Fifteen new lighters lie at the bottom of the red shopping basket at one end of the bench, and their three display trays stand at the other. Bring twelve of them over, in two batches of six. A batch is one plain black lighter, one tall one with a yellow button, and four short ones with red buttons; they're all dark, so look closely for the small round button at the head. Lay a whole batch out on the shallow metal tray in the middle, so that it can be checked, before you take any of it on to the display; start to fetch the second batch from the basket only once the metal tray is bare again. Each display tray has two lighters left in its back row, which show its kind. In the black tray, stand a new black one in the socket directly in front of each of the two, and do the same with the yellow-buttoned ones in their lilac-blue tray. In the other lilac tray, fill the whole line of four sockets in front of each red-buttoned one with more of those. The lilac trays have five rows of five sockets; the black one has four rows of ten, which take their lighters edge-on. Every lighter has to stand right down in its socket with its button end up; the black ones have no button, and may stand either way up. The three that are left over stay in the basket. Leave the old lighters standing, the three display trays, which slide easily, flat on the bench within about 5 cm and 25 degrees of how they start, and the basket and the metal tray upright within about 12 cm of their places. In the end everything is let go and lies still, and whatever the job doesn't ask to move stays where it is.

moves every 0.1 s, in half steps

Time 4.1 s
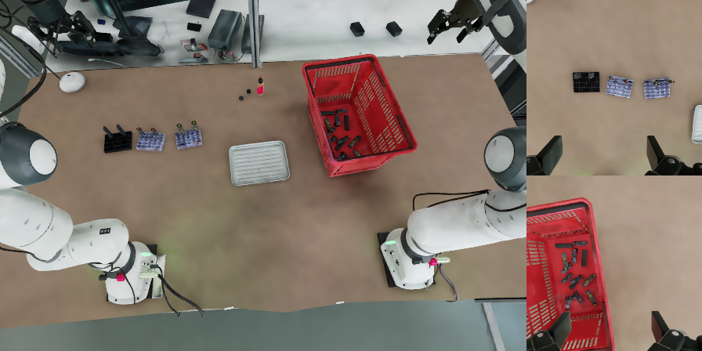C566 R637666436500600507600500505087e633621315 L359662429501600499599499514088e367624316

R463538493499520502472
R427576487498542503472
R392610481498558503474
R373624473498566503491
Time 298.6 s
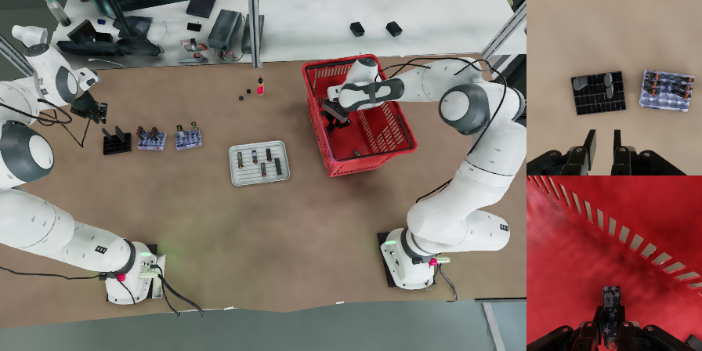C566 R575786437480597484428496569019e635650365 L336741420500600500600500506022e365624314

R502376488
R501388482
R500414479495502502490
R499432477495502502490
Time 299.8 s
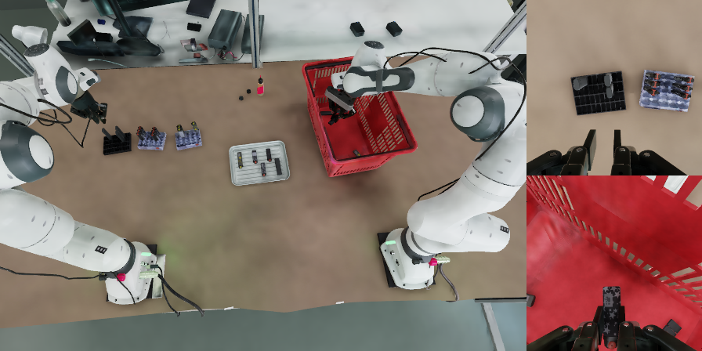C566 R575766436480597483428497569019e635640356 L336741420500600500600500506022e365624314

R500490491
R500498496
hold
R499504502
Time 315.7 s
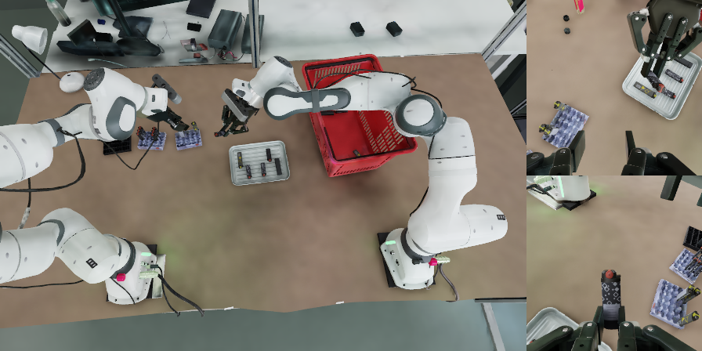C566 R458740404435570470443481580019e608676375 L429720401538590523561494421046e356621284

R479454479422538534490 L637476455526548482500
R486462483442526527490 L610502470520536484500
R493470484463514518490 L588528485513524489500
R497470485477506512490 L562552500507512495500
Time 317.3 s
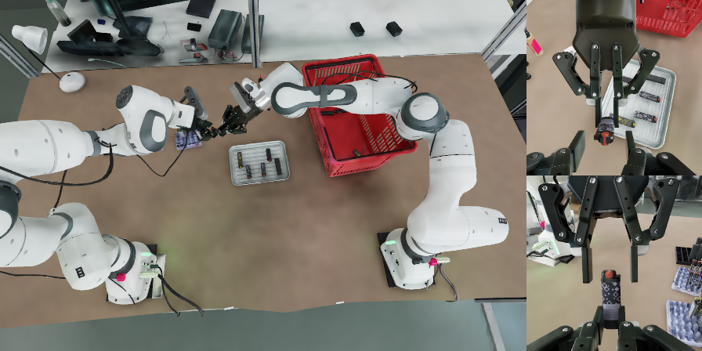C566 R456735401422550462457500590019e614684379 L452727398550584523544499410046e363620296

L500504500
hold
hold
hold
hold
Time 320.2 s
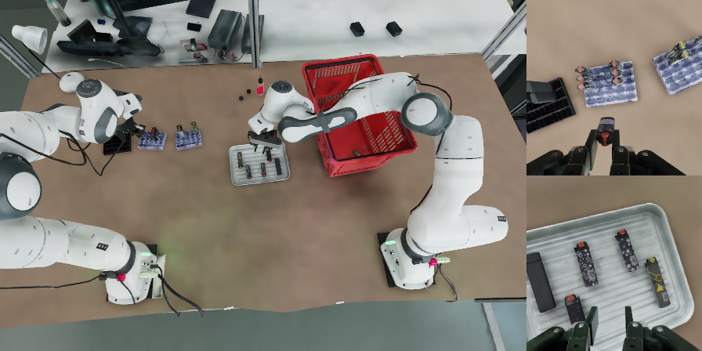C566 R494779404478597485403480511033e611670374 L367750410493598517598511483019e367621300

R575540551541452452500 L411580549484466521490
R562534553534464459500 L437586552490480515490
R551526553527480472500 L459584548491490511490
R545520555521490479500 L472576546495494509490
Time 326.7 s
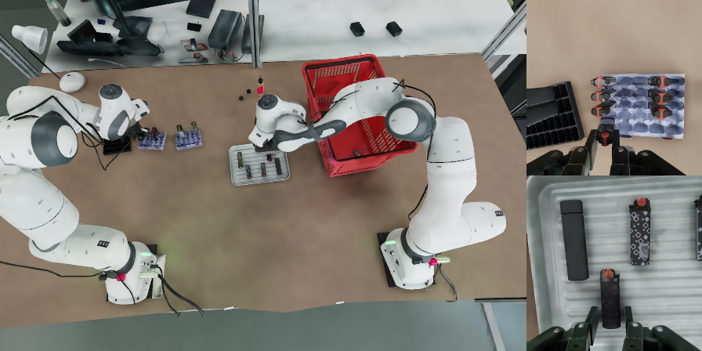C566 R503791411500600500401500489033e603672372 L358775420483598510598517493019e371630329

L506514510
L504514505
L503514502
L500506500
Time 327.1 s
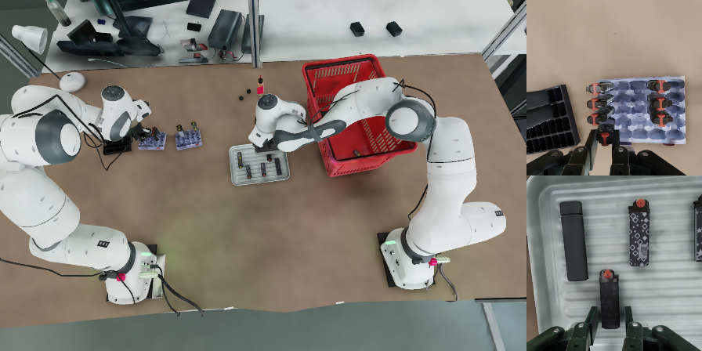C566 R502791411500600500401500489033e603672371 L359777421484598510598517493019e371631331

L497496501
L498496499
L498496499
L498496499
L498496499
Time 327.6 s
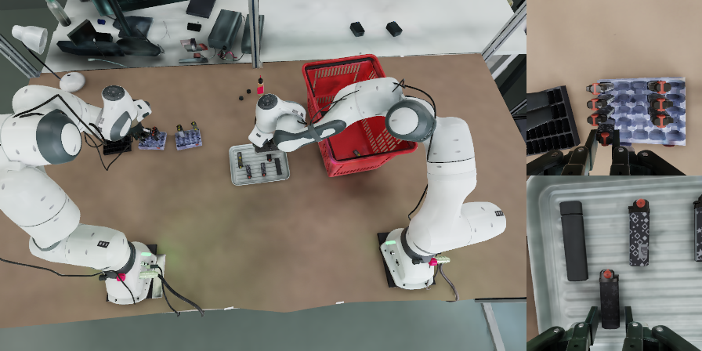C566 R502791411500600500401500489033e603672371 L359777421483598510598517493019e371631332

L498496499
L498496499
L499496497
L499496497
L499496497
R502498501498500499467 L499498497500498496490
R502498501498500499467 L499502497499496493490
R502498501500500500469 L497502496498496487490
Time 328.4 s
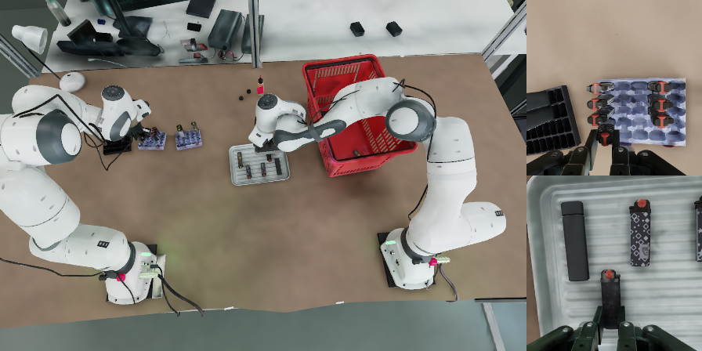C566 R503791411500600500401500489019e603672371 L359777421484598510598517494019e371631332

R499500502500500500480 L496504495496496482490
R479452497497508505481 L493506496496498479490
R460406494494514510480 L491506495496500479490
R430376486485532524490 L492506498496500479490
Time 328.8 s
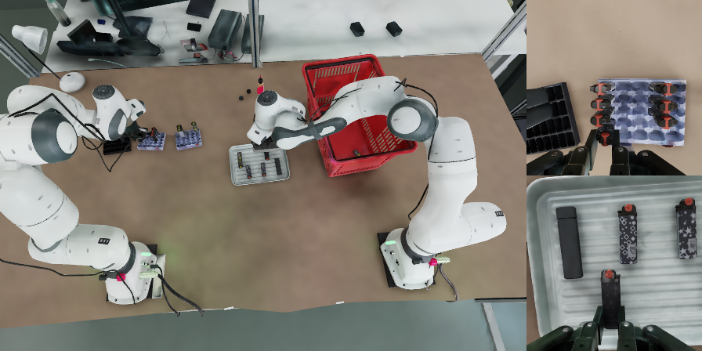C566 R499784410496600498400496492019e604670371 L357778421491599509600509496019e368631332

R412364481478548531490 L495506497495502481490
R401370480471560536490 L498506499495502484490
R393384479466564541490 L501506498494502485490
R387394481461566542490 L504506500495502488490
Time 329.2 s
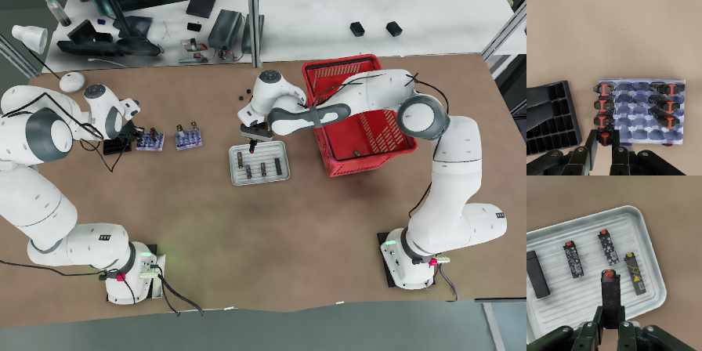C566 R484763406477596488404480521019e606666370 L355778420497600508600503496019e366631332

R386400483456566542490 L506508501496502491490
R391408486451564539490 L508508502498502492514
R394414489446562539490 L508506502497502494512
R402426491440560538490 L508506502497502494512
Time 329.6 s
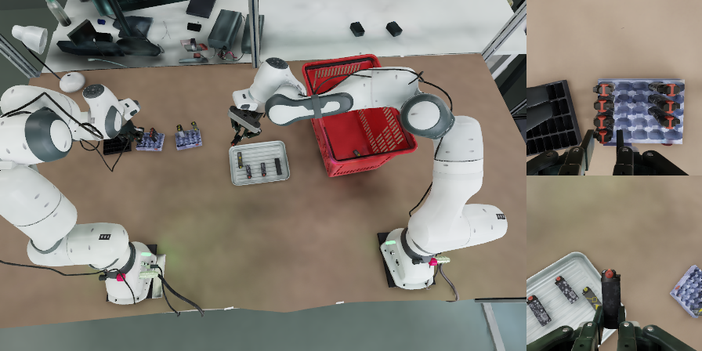C566 R470747403455587478420472553019e607666370 L356778420498600507600502496029e366631332

R407438494435558539490 L508504502498500495505
R419450498431554537490 L506488501
R427458503427552537490 L503472502
R439468507423550535490 L502438501
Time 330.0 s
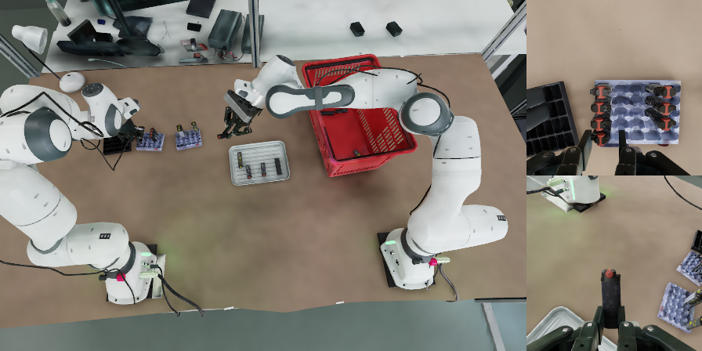C566 R461738400436570467440482578019e610671374 L356777421500600506600501496031e365631331

R450474509422548534490 L501408498
R464486512443534525490 L539380483505510496515
R476496510463522518490 L576362466508520493515
R483500506478514511490 L616368448515532490514
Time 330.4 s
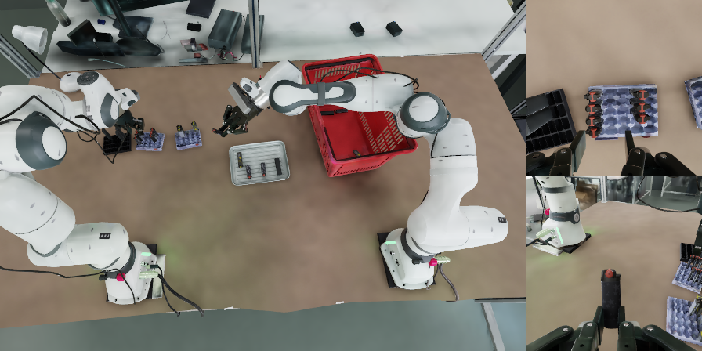C566 R457736401426555462452496588019e612679378 L360767423502600507600499492045e366628326

R484498505484512507490 L636380431520542488500
R485498506488510505490 L645396420523546488500
R487500507491510504490 L644406417523548488500
R490504506494508503490 L639408422525548489500
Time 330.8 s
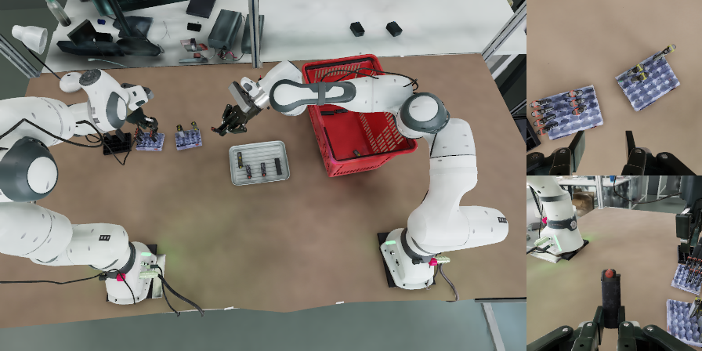C566 R456735401423552462455499589019e613681378 L385750416514598515594492466046e371622307

R492506502494504503490 L638408428526548489500
R494506499 L637408430527548488500
R497504498 L636410431527548488500
L636410431527548488500
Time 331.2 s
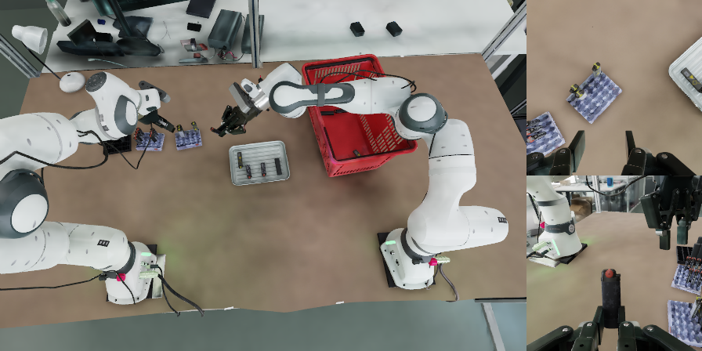C566 R455736401422549462457502590019e613683379 L409737409526594520581491442046e372620293

R499496502 L635412433527548488500
R501496503 L633412434527548488500
R501498503 L630414435527548485500
R503500504 L620424441527548485500
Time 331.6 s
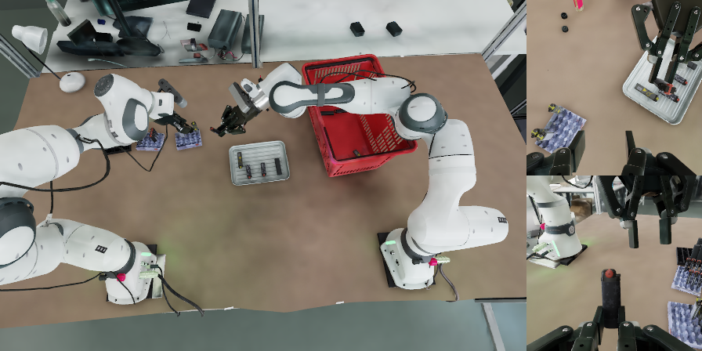C566 R455735401422549462457501590019e613683379 L431725402538589523562494422046e371620284

R503500504 L611430445527548485500
L591464464520538488500
L579494482516526491500
L556522501510512494500
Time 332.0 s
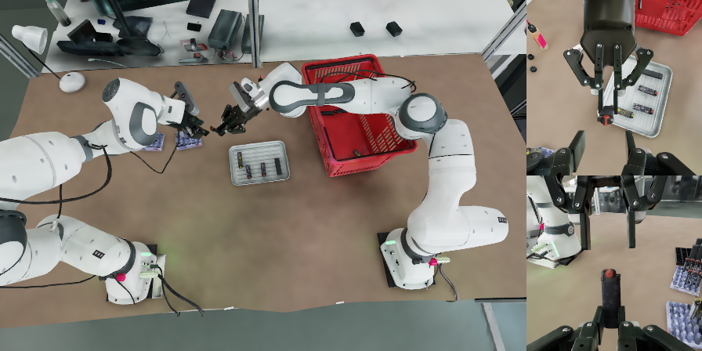C566 R455735402422549462457501590019e613683379 L447720396548585522544498410046e369620283

L542544514506504497500
L528550520
L520546522
L512528520
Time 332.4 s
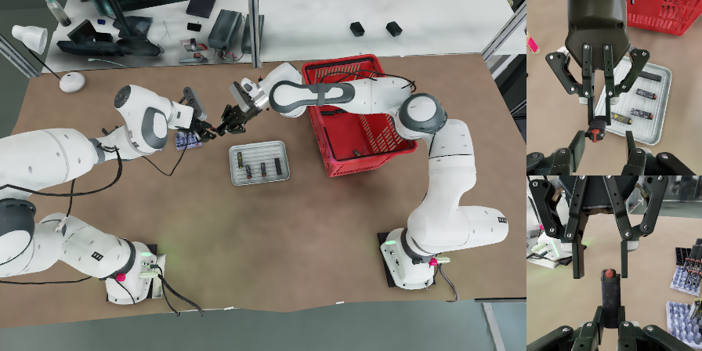C566 R455735402422549462457501590019e613683379 L452727396549584522543498410046e371620288

L506512517
L502502513
L499498511
L499498506
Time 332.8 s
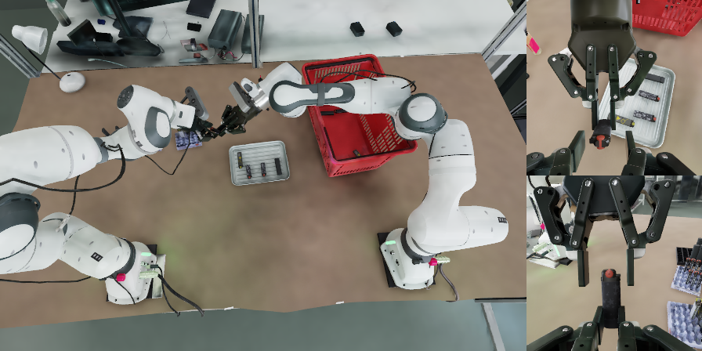C566 R455735401422549461457501590019e613683379 L452727398549584523543499410046e372620291

hold
hold
L498504499
L498504499
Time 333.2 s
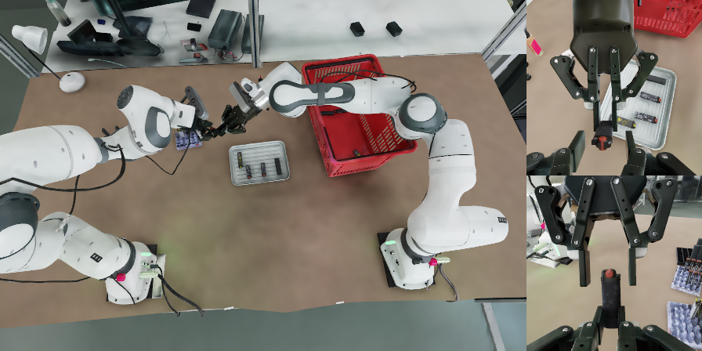C566 R455735401422549461456501590019e613683379 L452727399550584523544499410046e372620291

L497504498
hold
hold
hold
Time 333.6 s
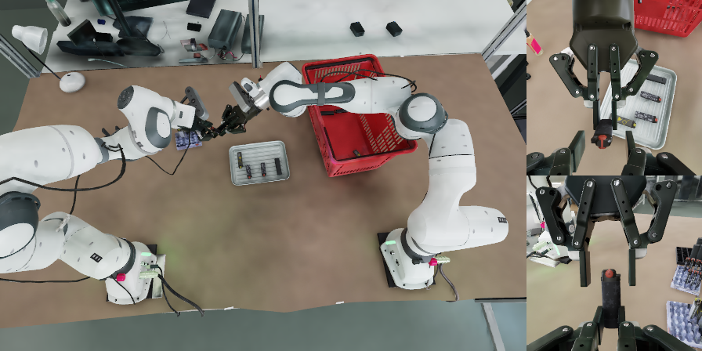C566 R455735402422550462456501590019e613682378 L452727399550584523544499410046e372620291

hold
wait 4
L501498498500500500460
L501498498500500500460
L501498498500500500460
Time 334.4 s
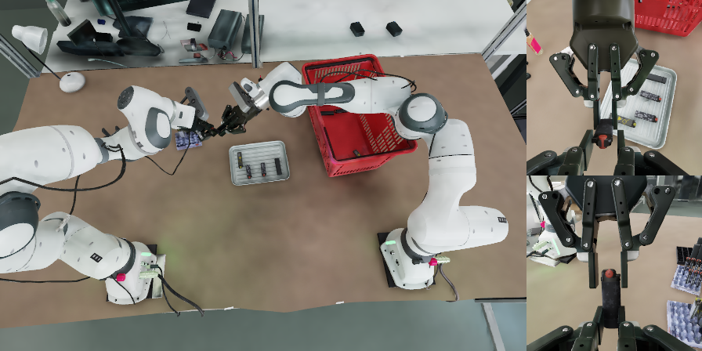C566 R455735401422550461456501590019e613682378 L452728399549584524544499410024e372620291

L501498498500500500472
L502498497500500500481
L502498497500500500481
R499500502500502500517 L502498497500500500481
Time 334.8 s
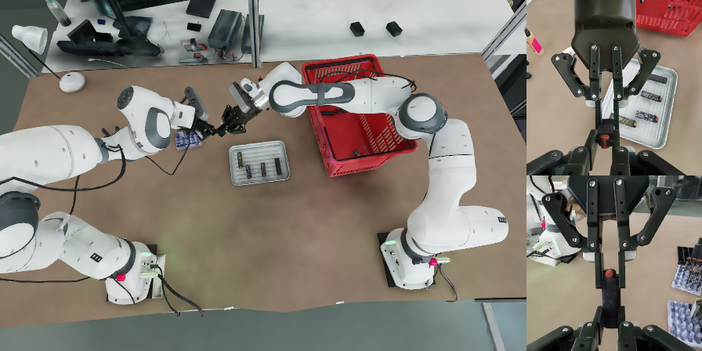C566 R455735401422550461456501590019e613682378 L452728399549584524544500410020e372620291

R499500502500502500517 L502498497
R515490510500502500517 L454514504492484502490
R531480517500502500508 L405530514482466504490
R554514509522492494500 L361542524476452507490
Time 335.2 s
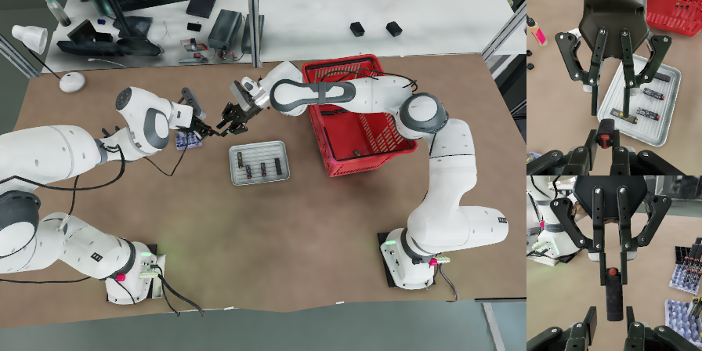C566 R456735403422550462457500590035e613681378 L447730400547585524551496414020e372620291

R572550494543480485500 L333546529472446510490
R588586473559468476500 L325546527469444510490
R594604463568460469500 L326544520467444509490
R596608462569454467500 L330544518467442509490
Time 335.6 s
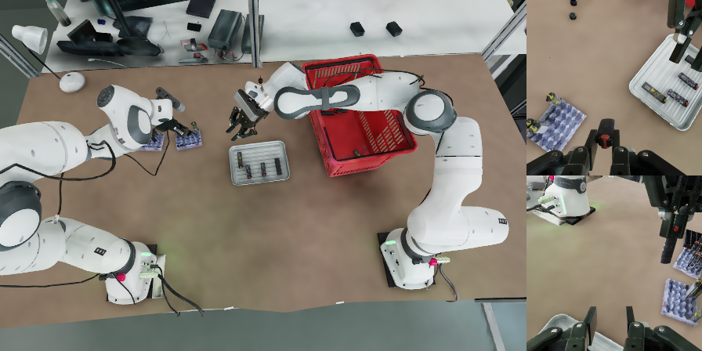C566 R466745402433566467444483581035e616675377 L422738405537590524574487434020e371620292

R597608465569452467500 L332546519466442511490
R596606466565448465500 L334548520466442511490
R592604466564444462500 L334554523466444511490
R585598467561440460500 L337558526466444511490
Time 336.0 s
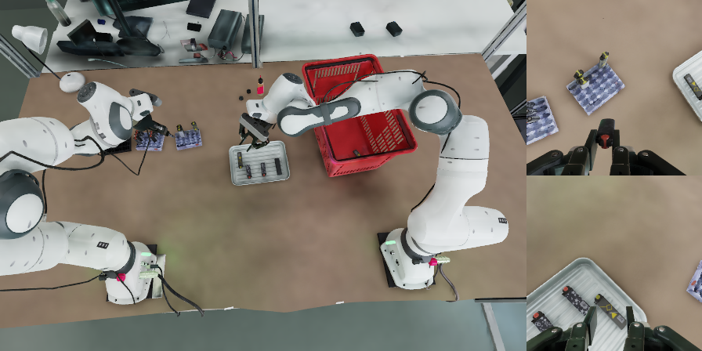C566 R479761398452585477423472557035e615667373 L398744407528594520590482460020e371620294

R579590468557438459500 L341562531465444510490
R575580473551436457500 L363570541465446510490
R570574477548434455500 L381578546467450509490
R563566480542432453500 L414586553475466509490
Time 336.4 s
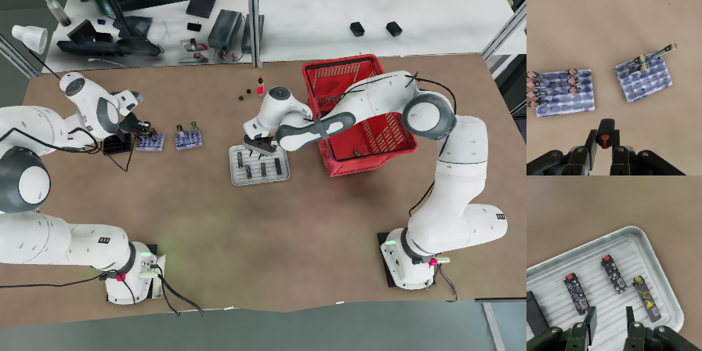C566 R488773395473595486407478529035e609662369 L381751410521597515597481486020e370621302

R554562484538432452500 L437592552483480506490
R540558490529444461500 L459586548488490505490
R527556497522456469500 L471578548493494505490
R518550501515470481500 L479562541495496504490
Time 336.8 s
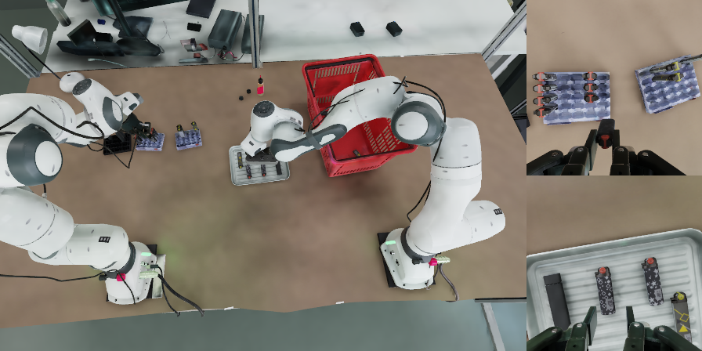C566 R495782392496600497400496500035e600661365 L375764416519598510598482494020e369625317

R511546504509480489500 L483548534
R505536503506488494500 L485530526
R502528501503490495500 L488518518
R497524498502490497500 L490510515
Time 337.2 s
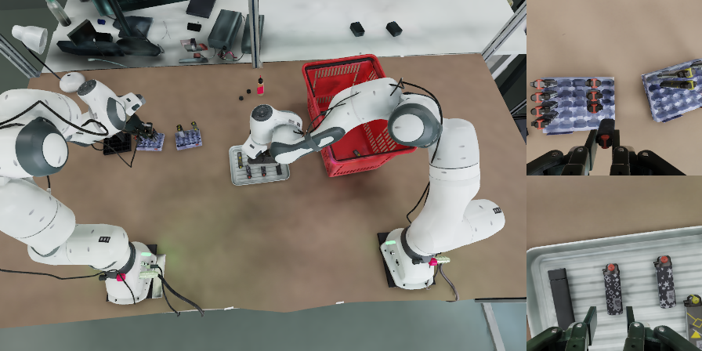C566 R497784393499600499400499497035e599661364 L374768418518598509598482495020e369627323

R494522494502490497500 L489506512
R494520494502490497500 L489508512
R494520494502490497500 L490508510
R492520493501492498500 L490508510
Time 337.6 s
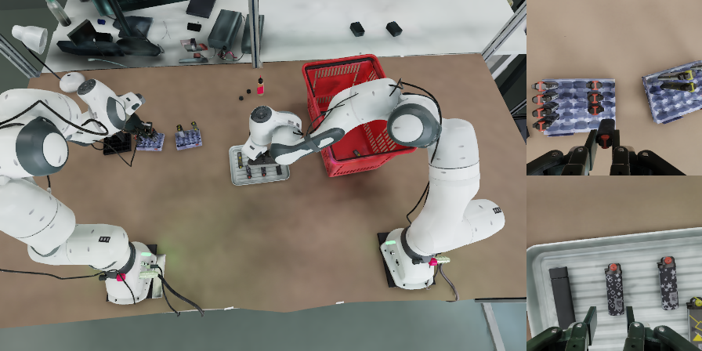C566 R498785393501600500400501494035e598662364 L374768419518598509598482495020e369627323

R492516493 L492508507
R493510496 L495506504
R497502498 L497504501
R498496499
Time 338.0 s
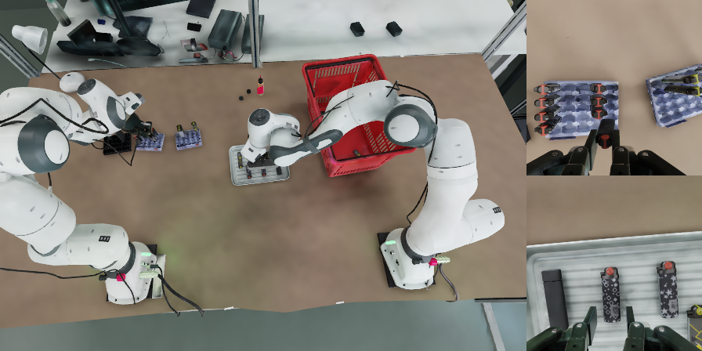C566 R497788393501600500400501492035e597664365 L373769420518598509598482496020e369628325

R500494500
R503494499 L499496497
R504496500 L499496497
R505498498 L499496497
